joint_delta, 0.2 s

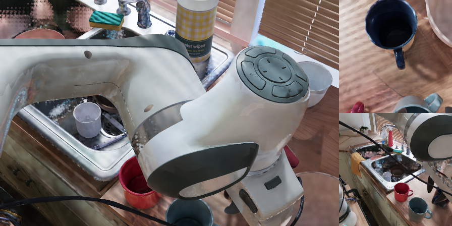R joints 8 -26 -49 -137 -15 121 37, 343 -299 154, 8 9 -99, -38 -92 -12, 45. Camera 75 -394 716, 50 38 -78, 61 -79 0

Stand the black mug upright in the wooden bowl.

R576592446579535474359501
